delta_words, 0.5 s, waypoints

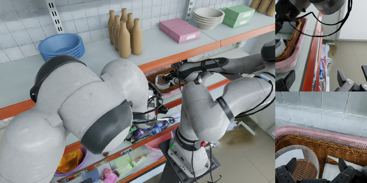R 213 755 889, -56 60 57, 71 -1 71, 89. L 159 730 597, 72 57 41, 49 0 -87, 89. Camera 839, 0 72 69, 100 0 0

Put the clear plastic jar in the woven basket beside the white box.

R right 39 up 48 near 36 tipnear 1 cw 1 close 1 L up 1 tipaway 0 close 1
